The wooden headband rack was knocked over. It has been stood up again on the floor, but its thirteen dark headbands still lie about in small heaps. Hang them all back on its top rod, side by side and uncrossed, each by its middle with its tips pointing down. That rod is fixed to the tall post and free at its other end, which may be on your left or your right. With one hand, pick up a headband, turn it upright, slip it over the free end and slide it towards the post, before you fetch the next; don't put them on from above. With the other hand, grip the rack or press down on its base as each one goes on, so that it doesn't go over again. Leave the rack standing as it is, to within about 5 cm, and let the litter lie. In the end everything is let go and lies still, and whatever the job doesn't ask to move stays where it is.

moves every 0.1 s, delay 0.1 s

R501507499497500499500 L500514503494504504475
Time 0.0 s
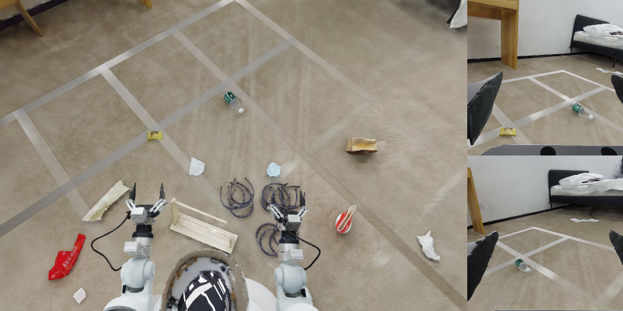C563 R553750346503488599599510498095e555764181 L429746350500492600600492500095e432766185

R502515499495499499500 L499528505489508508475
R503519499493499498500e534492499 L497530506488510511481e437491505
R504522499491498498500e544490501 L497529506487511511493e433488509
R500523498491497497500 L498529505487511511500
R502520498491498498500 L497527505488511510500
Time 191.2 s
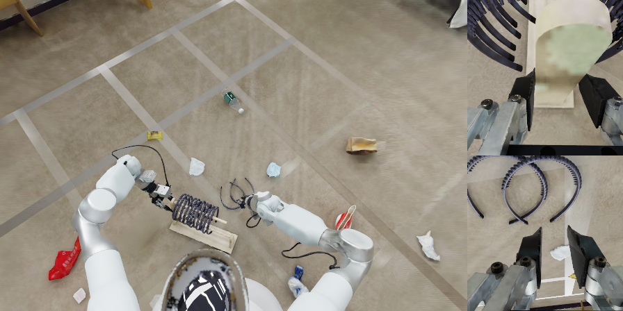C563 R515847367465586538416489448023e601740287 L440838352555576465463484408038e398721310

R512507512492515493500
R510508511493514493500e481501516
R509507511495513494500e482497517
R508505509497510495500
R506506506497508496500
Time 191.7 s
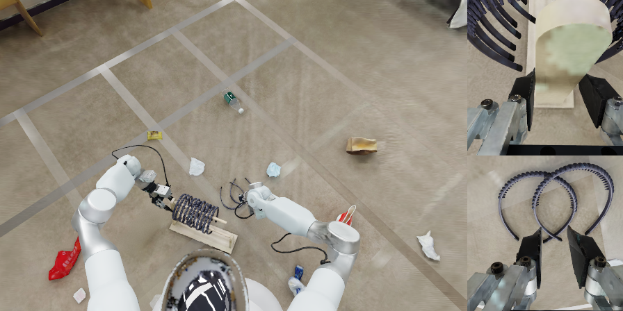C563 R521851372485593532404494472023e592742293 L440838352555576465463484408038e398721310

R503506504498506496500
R501507503498506497500e488495512
R502507502498506498500e488493513
R505505506498506496500
R504504504498505497500
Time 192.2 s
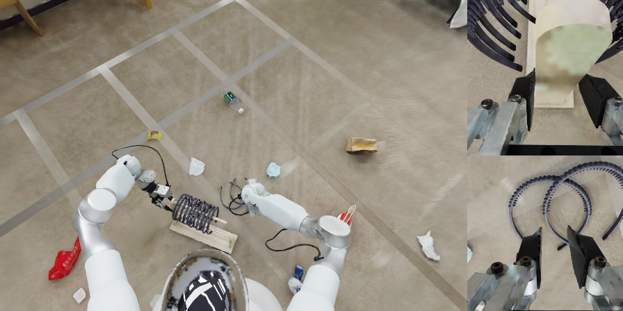C563 R523854373494595530401499483023e587742297 L440838352555576465463484408038e398721310

R500502502
hold
Re500496503
Re500496503
hold
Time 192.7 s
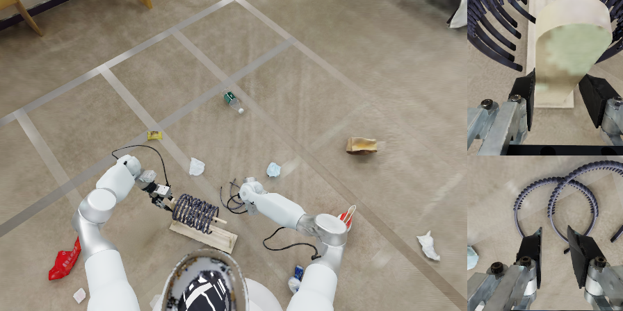C563 R523855374497596528401501486023e584742299 L440838352555576465463484408038e398721310

hold
hold
R500512507
R500524513
R503529513
R504527509
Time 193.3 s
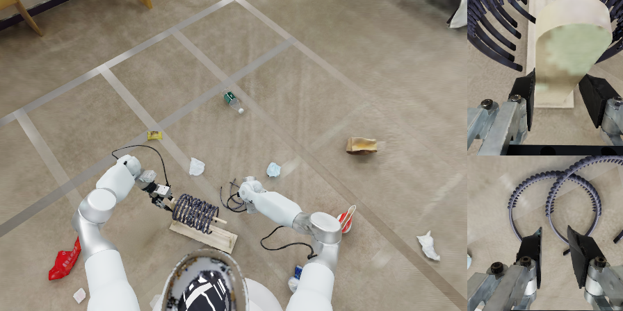C563 R522860377495596529401500486023e580743300 L440838352555576465463484408038e398721310

R504521506e484501506
R503512503e491497506
R503509504
R501510505
R500511503
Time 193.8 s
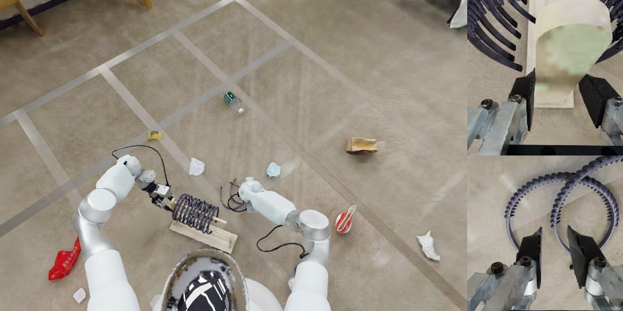C563 R523868380496596529401500486023e573744303 L440838352555576465463484408038e398721310

R501510501
R501508502
R501508502
R501508501
R501507501e494498503
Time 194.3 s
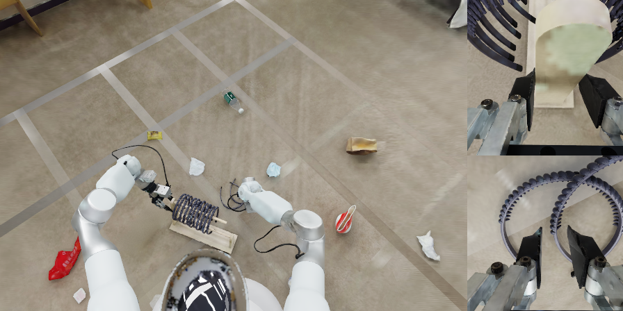C563 R523872381496596529401500486023e569746303 L440838352555576465463484408038e398721310

R501504500e496497503
R502501501
hold
hold
hold
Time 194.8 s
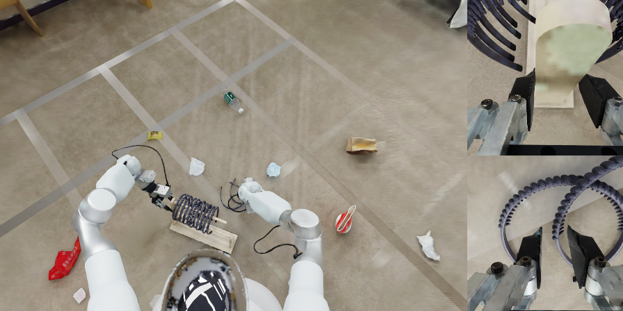C563 R523874381497596528401500486023e567745304 L440838352555576465463484408038e398721310

hold
R500500500500500501478
R500500500500500501478
R501500500500500500486
hold
hold
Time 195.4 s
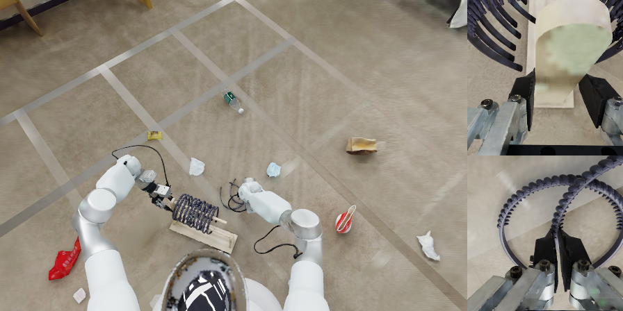C563 R523874381496596528401500486005e568745304 L440838352555576465463484408038e398721310

hold
R501487500
R500475500
R497471499500506506497
R494474496500512512497
R497476493499515513497
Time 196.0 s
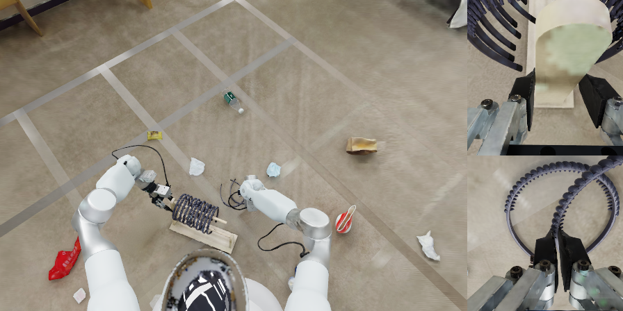C563 R523865381493595529400495493004e575742303 L440838352555576465463484408038e398721310

R497476490499515513497
R494475489499514514497
R494476487498514514497
R495476486497515513497
R495476485497514513497
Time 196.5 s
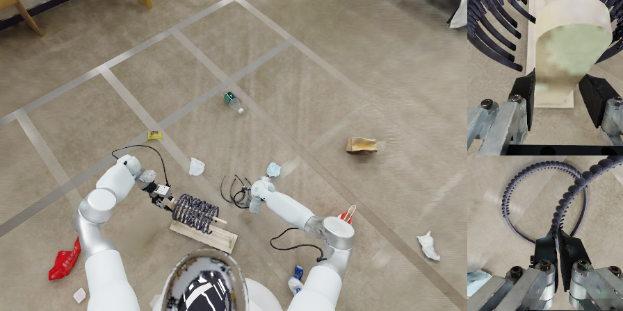C563 R522854377479593531406472521004e590741295 L440838352555576465463484408038e398721310

R494476485497514514497
R496476484496514514497
R497485490497508508497
R498494496
R497499499
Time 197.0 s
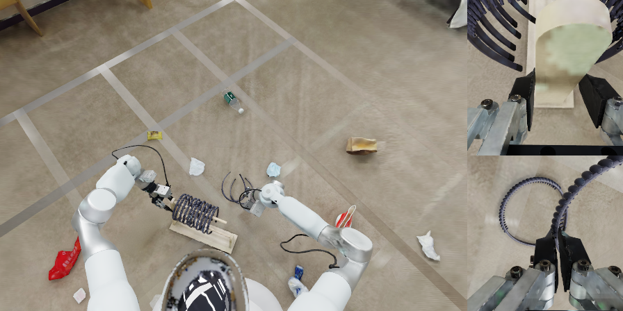C563 R521844371469589532420457541004e600741286 L440838352555576465463484408038e398721310

R498500499
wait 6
R497493490498505505497
R493487481496511511497
R495486476495513512497
R495487476494513512497
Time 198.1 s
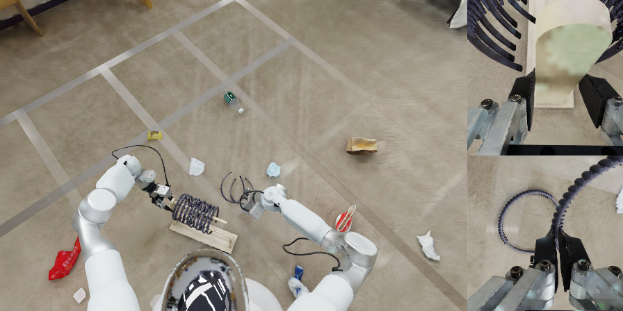C563 R518841366463587533429451551004e603741282 L440838352555576465463484408038e398721310

R494487477494513513497
R496488478494513513497
R497488478493512512497
R496488478493512512497
R496487479493512512497
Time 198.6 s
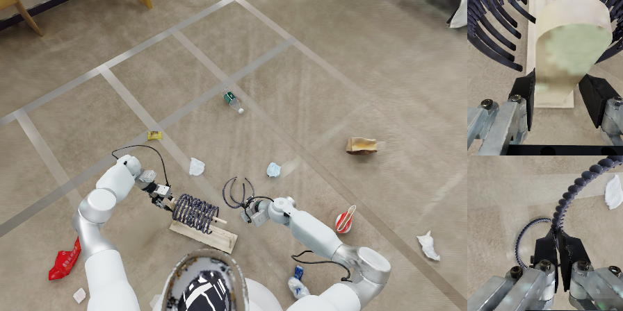C563 R515835354451581533457445571004e611742271 L440838352555576465463484408038e398721310

R496488477491511512497
R496486479491511513497
R497486480492512512497e510500475
R498487479491511512497e510500475
R495485478490510513497
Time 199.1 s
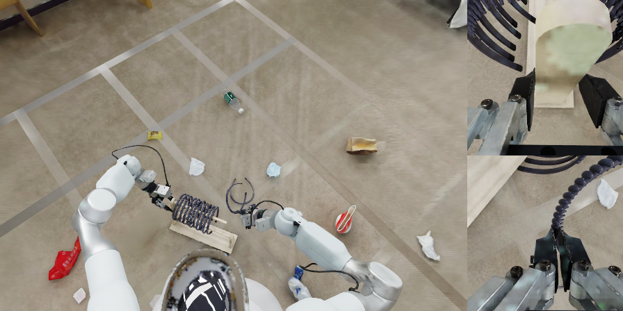C563 R512829343440573533486450586004e616741260 L440838352555576465463484408038e398721310

R497485480490510512497
R497486480490510511497
R497486480489510512497
R497485480489509512497
R498486481489509511497
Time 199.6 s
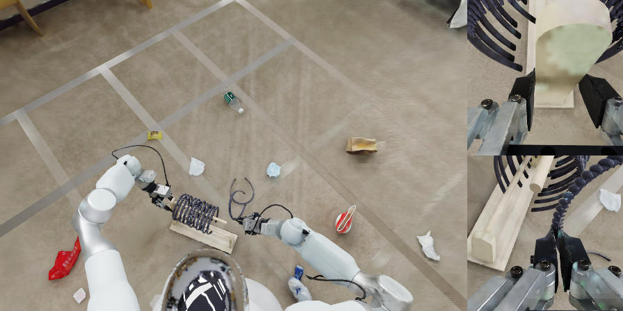C563 R508821333430564532513468594004e620739250 L440838352555576465463484408038e398721310

R497486481489509512497
R498487481488508512497
R499488482488507511497
R499488484488507511497
R499488484487507512497
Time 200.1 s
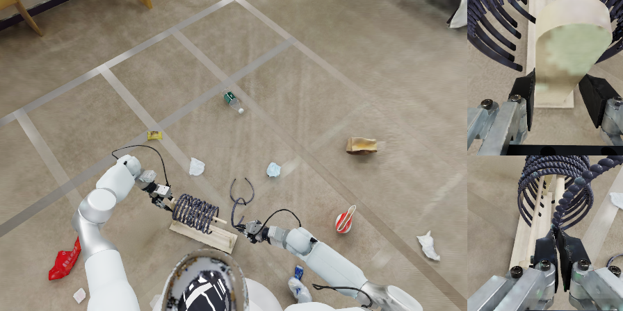C563 R506813324421553530532494594004e623736243 L440838352555576465463484408038e398721310

R500490484487506511497
R501492485487506511497
R500493486486506511497
R501495486486505511497
R502497489486504511497e499503490
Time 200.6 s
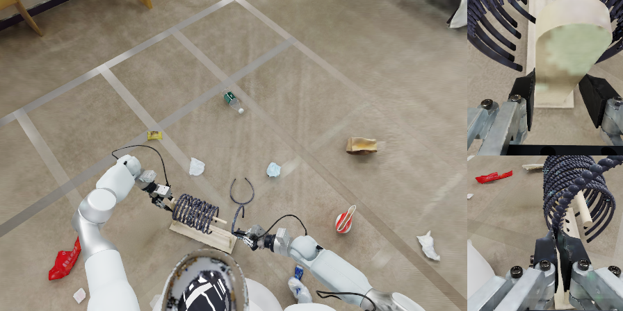C563 R504807316413541528541526588004e624734238 L440838352555576465463484408038e398721310

R503499491486504511497e498505491
R501500495486504511497
R499501495486503511497
R490505500492502508497
R482509503498500505497
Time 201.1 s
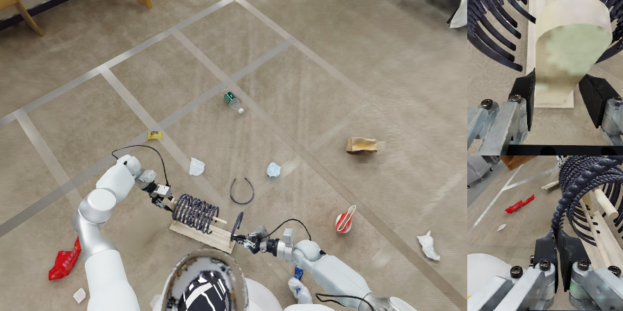C563 R503805312407528525537554576004e622737236 L440838352555576465463484408038e398721310

R480513502500499503497
R484518503
R489524503
R491526503
R492527505502500498497
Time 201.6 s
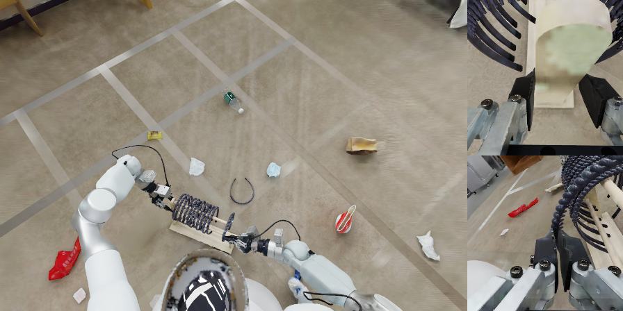C563 R494813313406524524534556576004e616748238 L440838352555576465463484408038e398721310

R490526506505500498497
R487524510509500496497e483519501
R485522510510500494497
R489512509507501496497
R490507506504501497497
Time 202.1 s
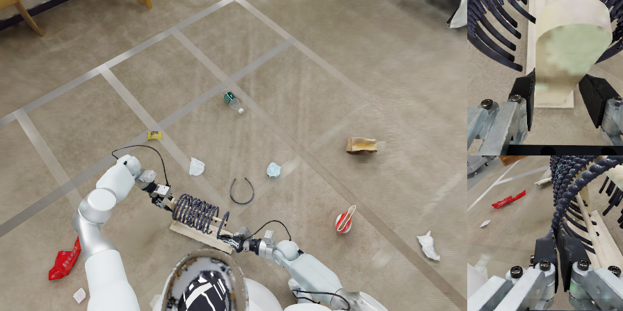C563 R488824317408527527537544582004e608757240 L440838352555576465463484408038e398721310

R489506506503500498497
R487504505503499498497
R491504505503500498497
R493503504
R494503503
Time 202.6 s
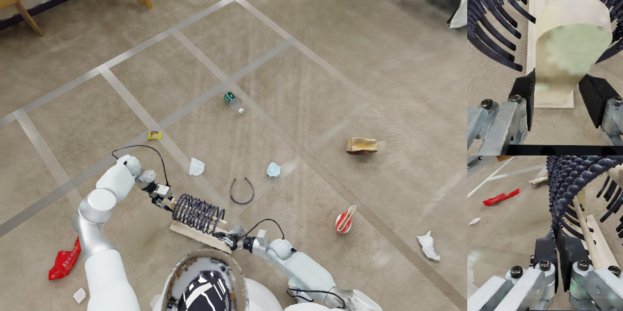C563 R483826319409529529538539584004e605760241 L440838352555576465463484408038e398721310

R494503504502500498497
R494504503
R493502502
R496501502
R500502502
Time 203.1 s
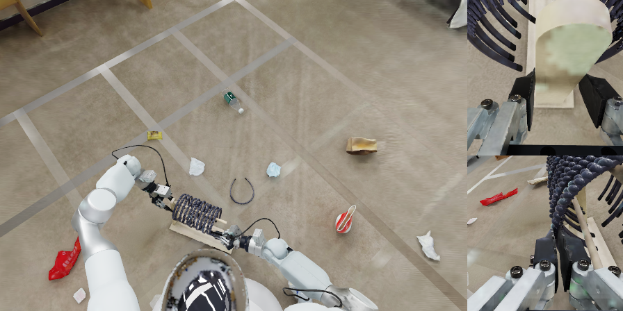C563 R479827321409529529539537584004e603761243 L440838352555576465463484408038e398721310

R502502501
R501502500
R501502500
R501502500
R501502500
R501502500
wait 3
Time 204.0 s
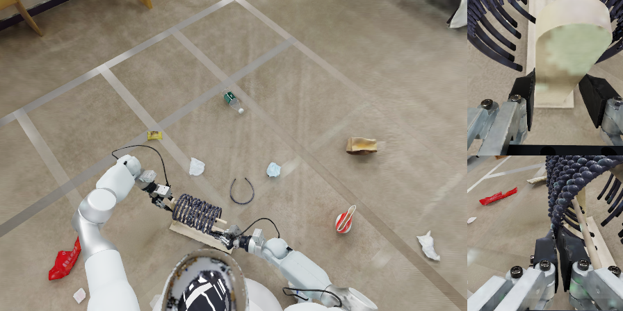C563 R479827321409530529539537584004e603761243 L440838352555576465463484408038e398721310

hold
R500500501501500500520
R500500501501500500520
R500500500500500500517
R500499500500500500506
hold
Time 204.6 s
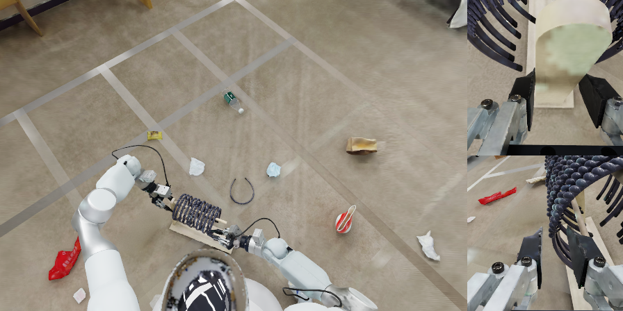C563 R480828321409530529539536585022e603761243 L440838352555576465463484408038e398721310

hold
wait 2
R510497496501500499500
R521496492502499497500
R526500493506498491500
R523502497510497487500
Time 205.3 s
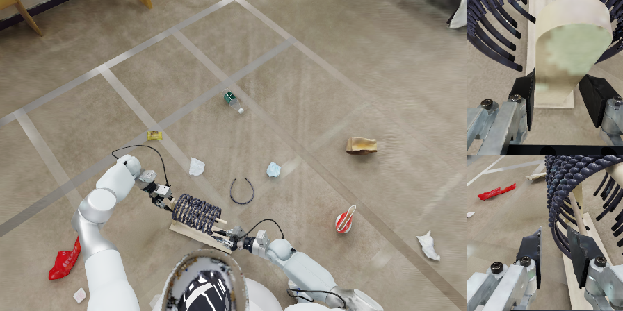C563 R485827319410533529540532586023e607758242 L440838352555576465463484408038e398721310

R519503503511495486500
R518506507511494485500
R517507514511494485500
R516508514511493485500
R515508517511493485500
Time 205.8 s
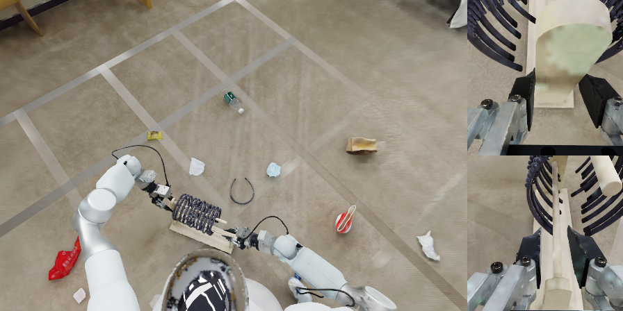C563 R496832322419552529536504593023e613751244 L440838352555576465463484408038e398721310

R514508519510492485500
R513508521509492485500
R513508522509492485500
R512509521508491486500
R511509522508490486500
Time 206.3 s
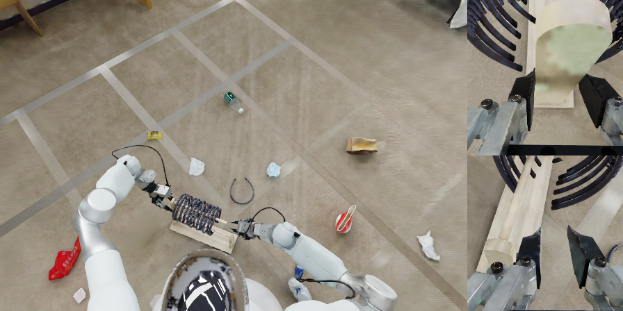C563 R504837332433568528520479596023e613748253 L440838352555576465463484408038e398721310

R512509524508490485500
R511508524507489485500
R511508524506489485500e489501523
R512508525506489485500e487501523
R511508525505489486500
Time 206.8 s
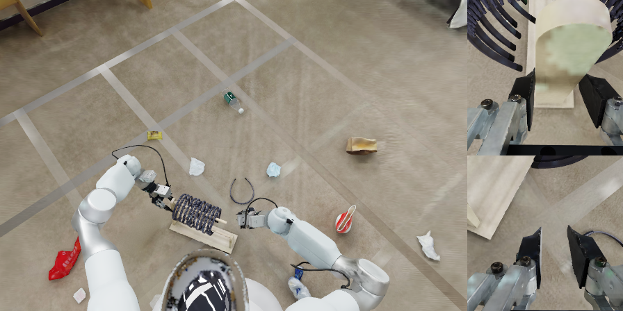C563 R511841343448582526492466594023e609747265 L440838352555576465463484408038e398721310

R512508526505488486500
R512508526504487485500
R512508525503487485500
R512508525503487486500
R514509524502487486500
